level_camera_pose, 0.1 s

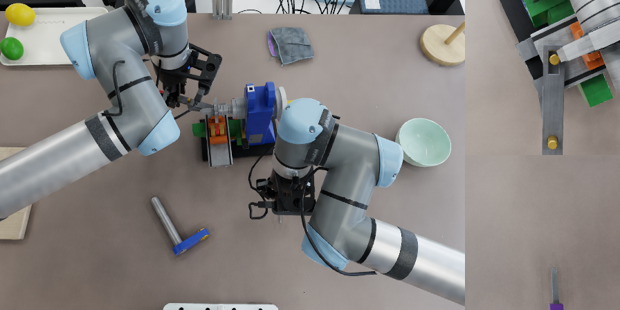R 127 722 146, 0 97 -23, -100 0 1, 13. L -125 647 388, -7 100 4, -33 2 -95, 36. Camera 774, 1 94 34, 100 -1 0
R532680286500597477400500501013 L469662347493600504467502405036

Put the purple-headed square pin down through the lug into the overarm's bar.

R531680287499598478400499500000 L469662347493600504467501405036
